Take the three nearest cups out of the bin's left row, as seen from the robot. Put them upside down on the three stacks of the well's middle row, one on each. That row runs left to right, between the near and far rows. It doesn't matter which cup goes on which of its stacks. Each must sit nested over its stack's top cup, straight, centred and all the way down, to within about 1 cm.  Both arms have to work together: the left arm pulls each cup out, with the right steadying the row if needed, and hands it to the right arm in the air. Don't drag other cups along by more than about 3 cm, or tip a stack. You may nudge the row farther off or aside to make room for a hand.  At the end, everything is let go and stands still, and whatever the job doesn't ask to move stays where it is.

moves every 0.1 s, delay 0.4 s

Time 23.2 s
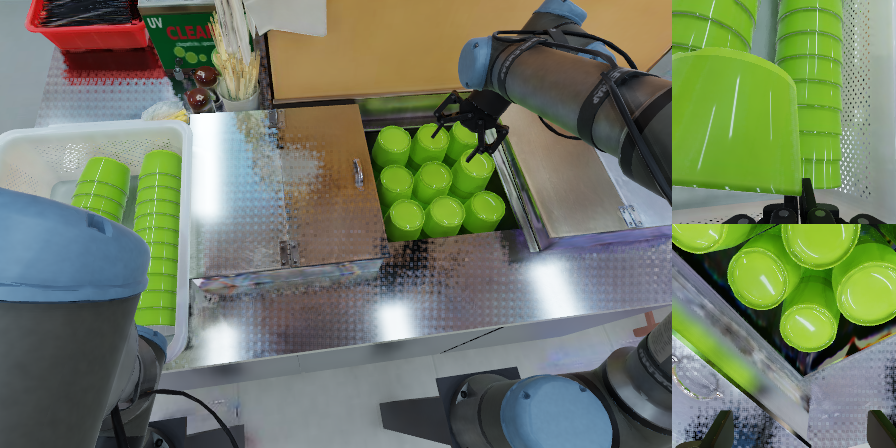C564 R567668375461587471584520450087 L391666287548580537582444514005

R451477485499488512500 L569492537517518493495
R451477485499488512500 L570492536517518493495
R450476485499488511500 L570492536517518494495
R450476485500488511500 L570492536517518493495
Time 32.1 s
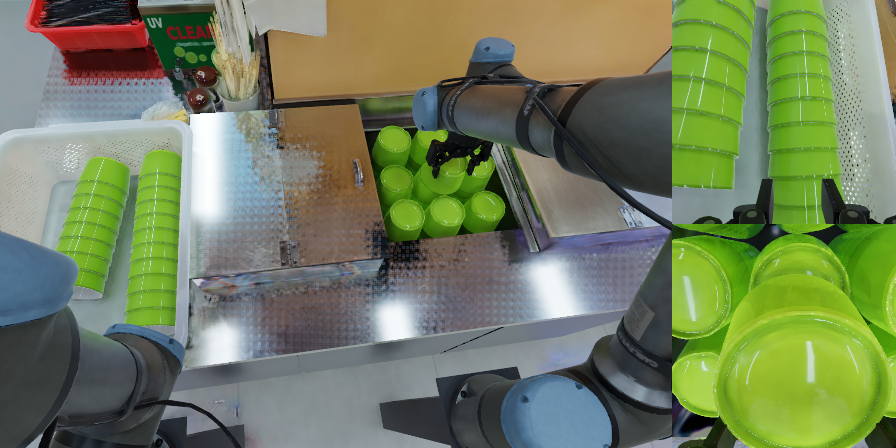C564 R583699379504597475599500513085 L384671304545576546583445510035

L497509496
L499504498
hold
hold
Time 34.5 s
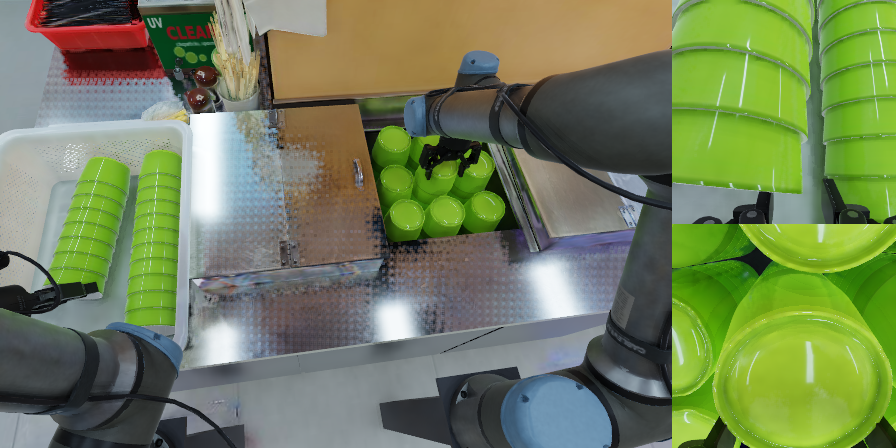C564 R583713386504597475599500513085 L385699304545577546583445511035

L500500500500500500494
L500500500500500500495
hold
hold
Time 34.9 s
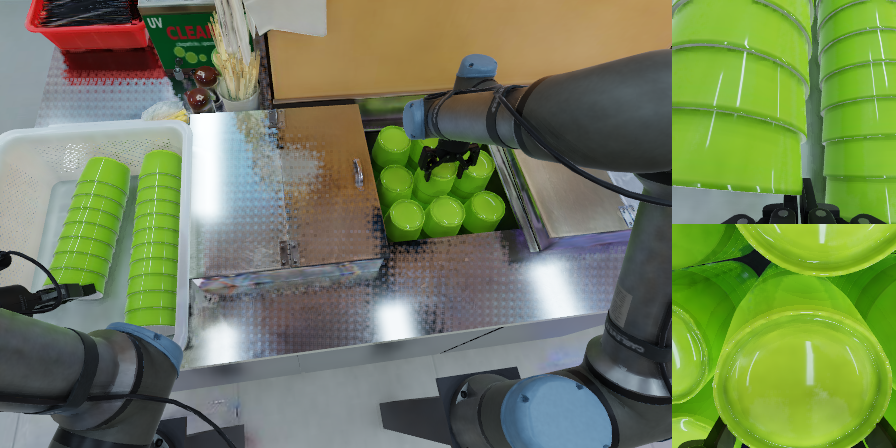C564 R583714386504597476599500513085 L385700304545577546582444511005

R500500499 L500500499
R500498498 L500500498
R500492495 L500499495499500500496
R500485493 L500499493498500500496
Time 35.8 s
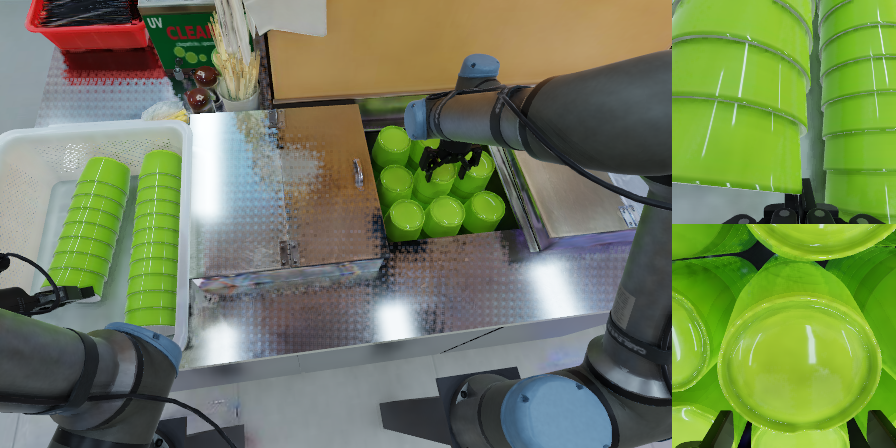C564 R584712384504597475599500513087 L385699302545577544582445512004

R488448490499500502500 L499494484495500500496
R478455490498500504500 L500491487496500500496
R473461490496500506500 L500487490
R465470489495500507500 L499475495
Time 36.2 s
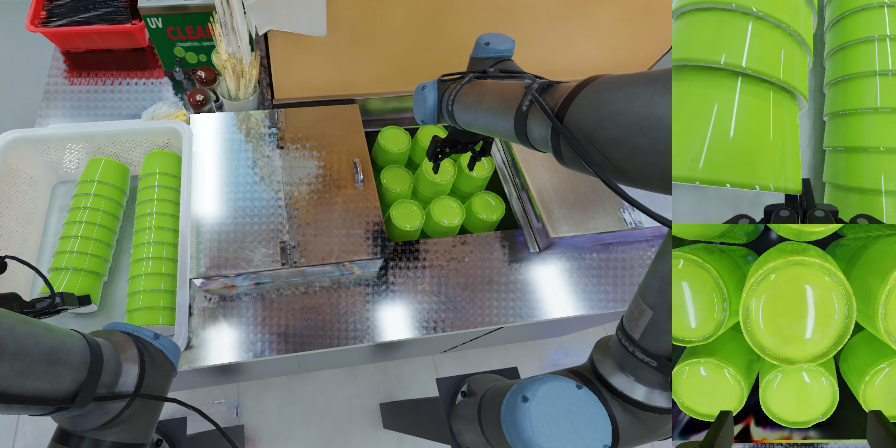C564 R583693380504597475599500513087 L385698297545581538583446517004

R463475489495500509500 L499467497499500500496
R460478488495500510500 L498453499
R460477488495500510500 L500447499
R460477489494500509500 L506444503502501500496
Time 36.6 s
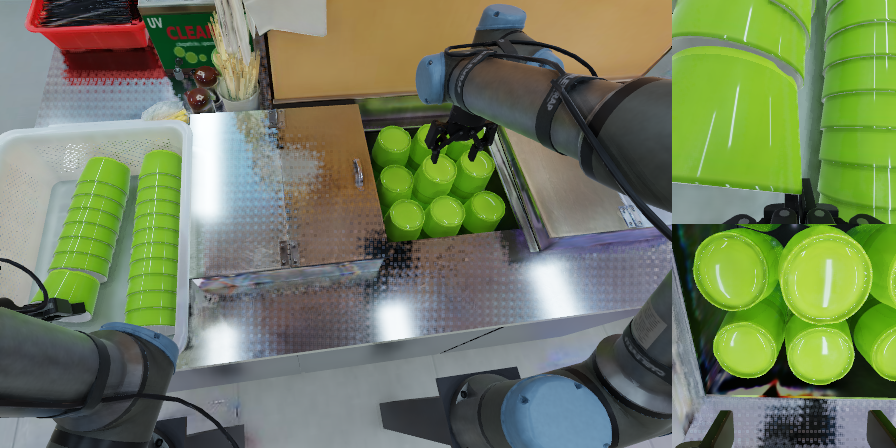C564 R574679376498596471599506513087 L385693293545582535582447519004

R460477489494500509500 L513447506503503499496
R460478489494500510500 L529459515508508497496
R460478488495500510500 L541468520510511496496
R460477488495500510500 L558482527514515495496
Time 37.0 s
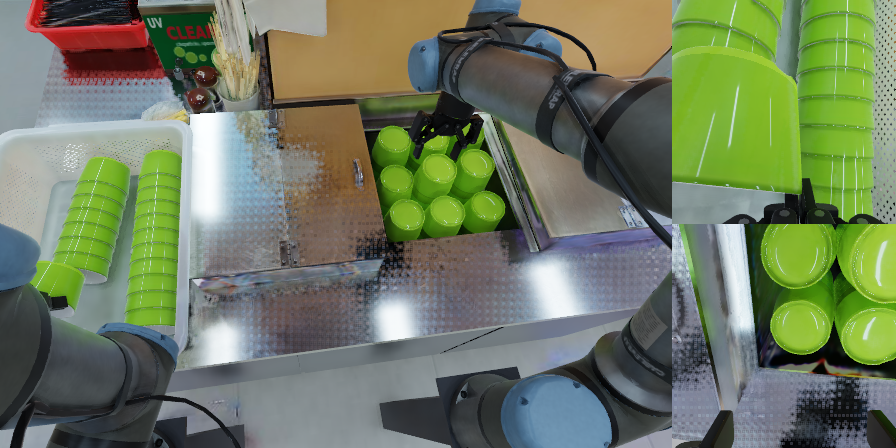C564 R560671371487592464597519512087 L386675292546582534582446519004

R460477488494500509500 L566487530516516494496
R460477488494500509500 L571492532517518493496
R460477488494500509500 L571492532517517493496
R460478488494500510500 L571492531517518493496
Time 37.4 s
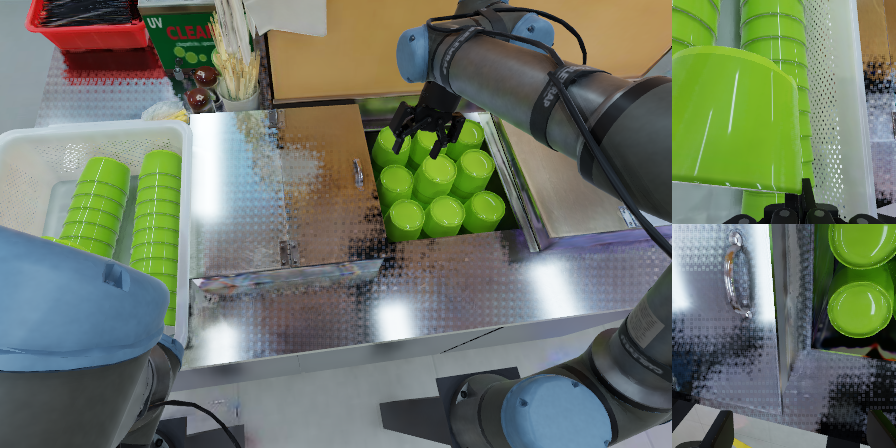C564 R548665367477588458595530510087 L396663298552577537581442505004

R460477489494499510500 L571492531517518493496
R460478488495499510500 L570492531517518493496
R460479488494500509500 L571492531516518493496
R460478488494500509500 L571492531517518493496
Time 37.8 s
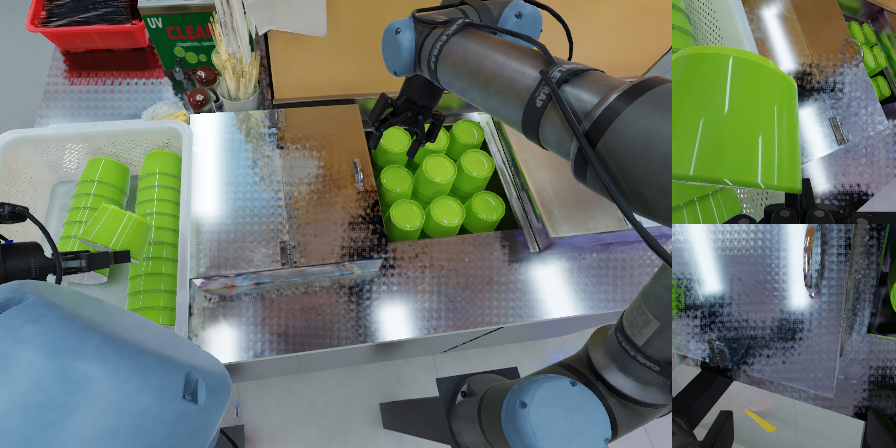C564 R532656362466580450590542507087 L425659311568562539573438472004

R460477488494500510500 L570492531517518493496
R460478488494500510500 L570492531517517493496
R460479488494500510500 L570492531516518493496
R464481489495500508500 L563493528515516494496
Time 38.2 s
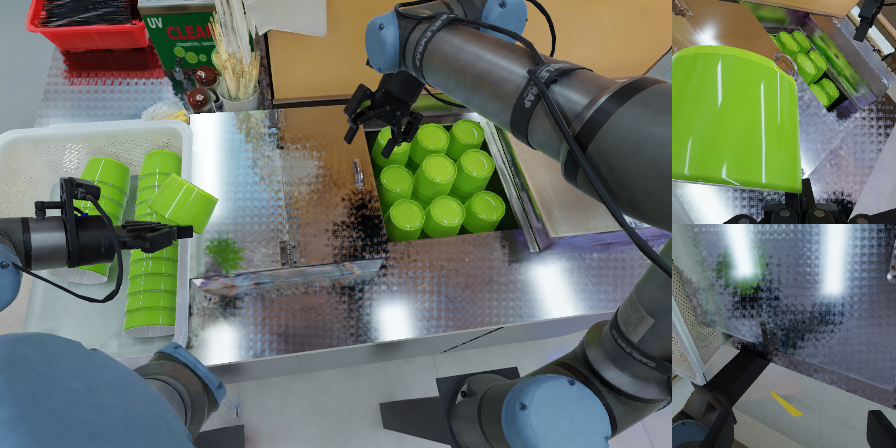C564 R519650358458573445585552504087 L447657321580549535560440447004

R468483490495500507500 L556494526514515494496
R478487493497500505500 L539495518509510496496
R484490496498500504500 L528496513506507497496
R493496498 L512498505503503499496
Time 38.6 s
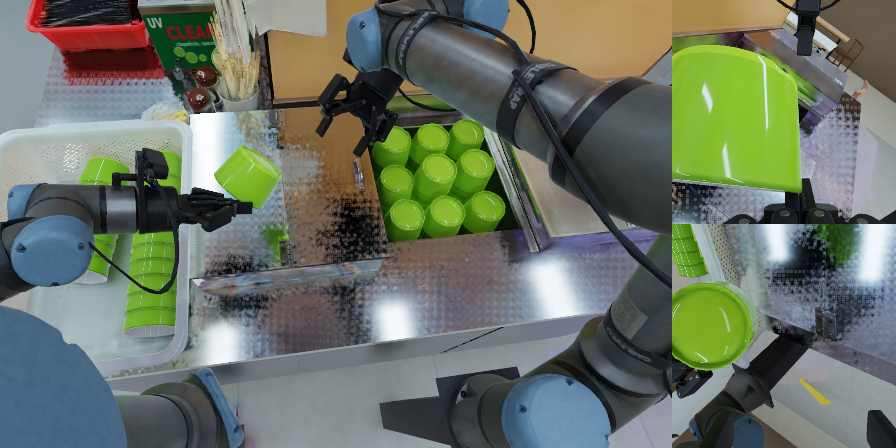C564 R503641353449561439577563499087 L475654334591534523538451421004

R496498499 L506500502
hold
hold
hold
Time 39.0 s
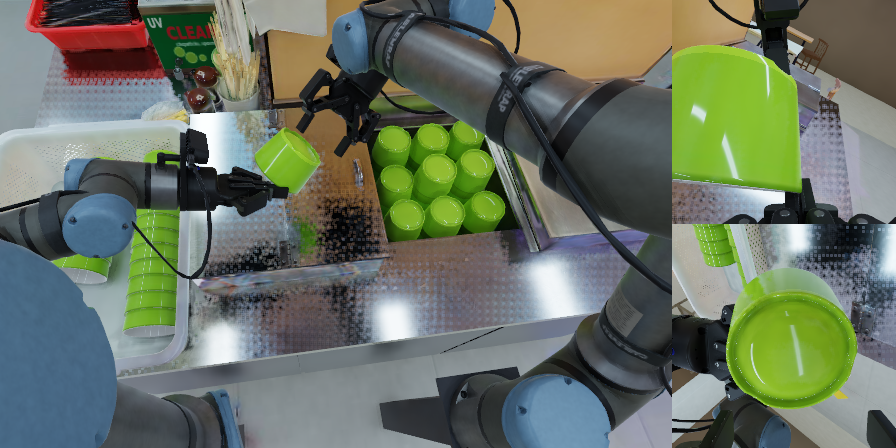C564 R497638351446557438574567497087 L487652339594529517528458414004

hold
R499501498
R498503497
R495507494500501501500
R493509493500502501500
R491511492501502501500
R491510493
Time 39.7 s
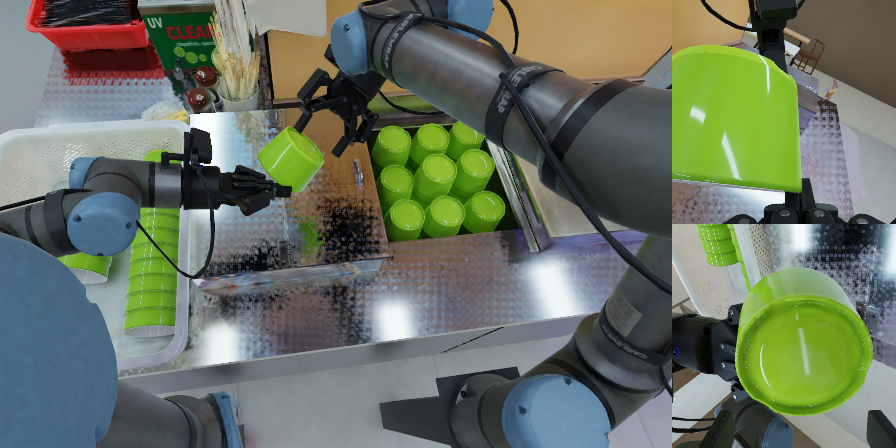C564 R497638351446557438574567497087 L487652339594529517528458413004

R492508494
R493507496
R495505498
R496504499
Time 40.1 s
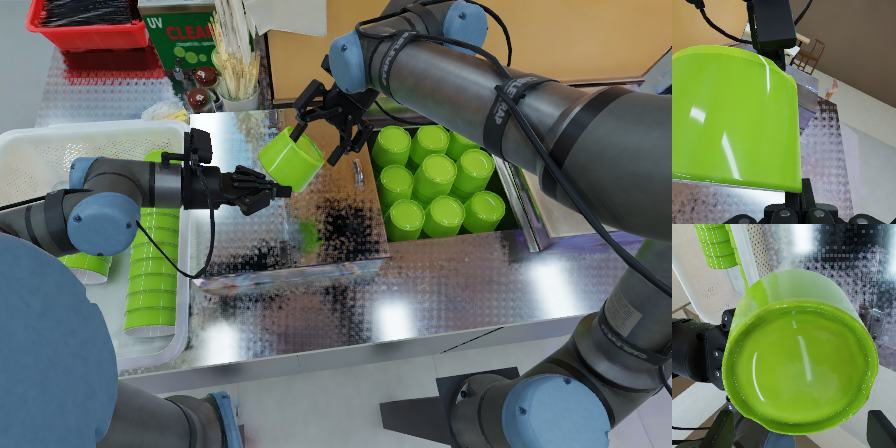C564 R494642348444557439573568496087 L487652339594529517528458413004

R498502500
hold
R500500500500501501481
R500500500500501501481
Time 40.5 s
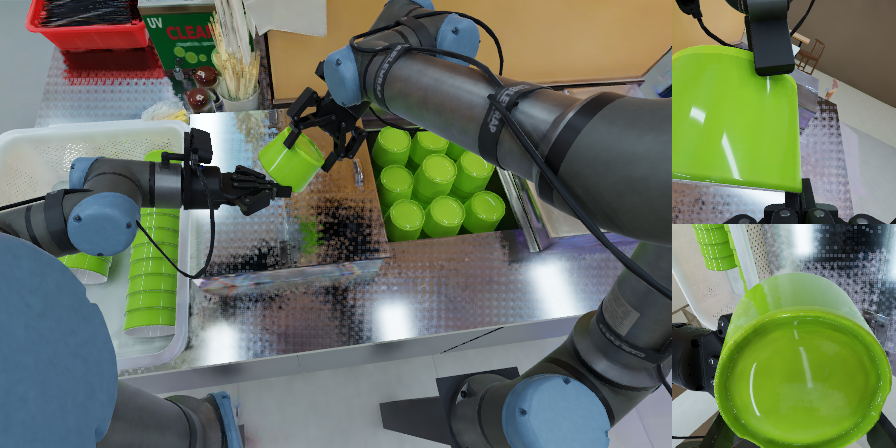C564 R492644347444557439573568496087 L487652339594529517528458413004

R500499500500500501482
R500499500500500500483
R500499500500500500483
hold
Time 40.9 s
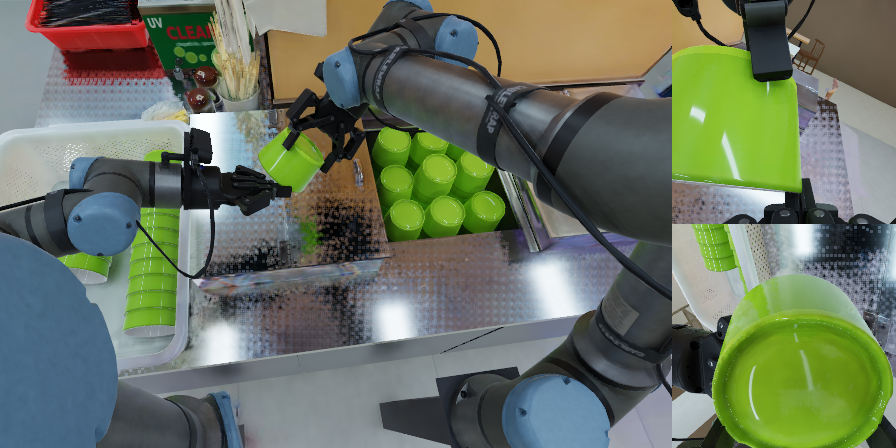C564 R492645347444556439573568496086 L487652339594529517528458413004

hold
hold
hold
hold
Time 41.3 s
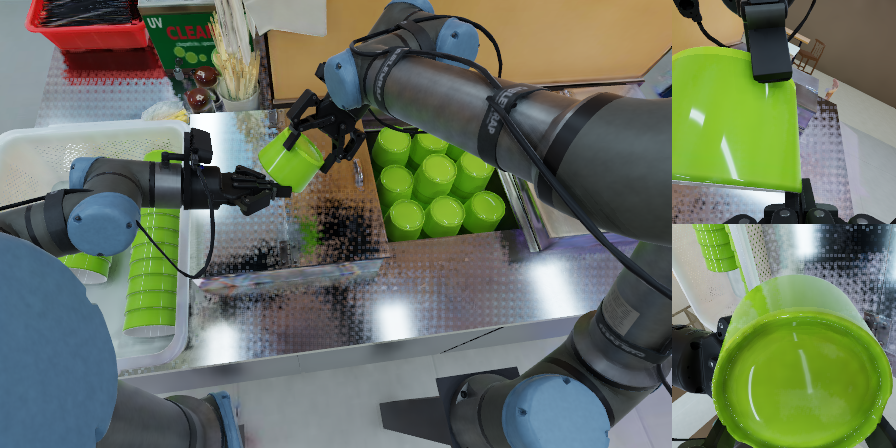C564 R492645347444556440573568496085 L487652339594529517528458413004

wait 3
L500500500500500500531
L500500500500500500531
L500500500500500500531
L500500500500500500520
L500500500500500500508
hold
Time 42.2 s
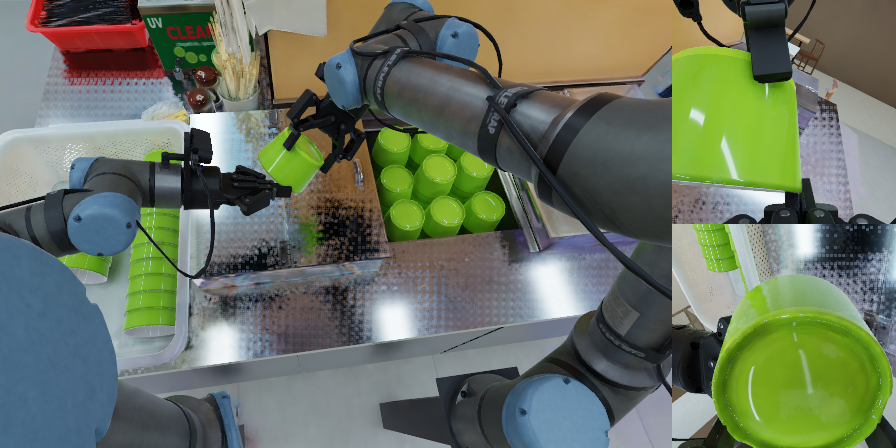C564 R492645347444556440573568496085 L487652339594528517528458413015

hold
hold
hold
hold
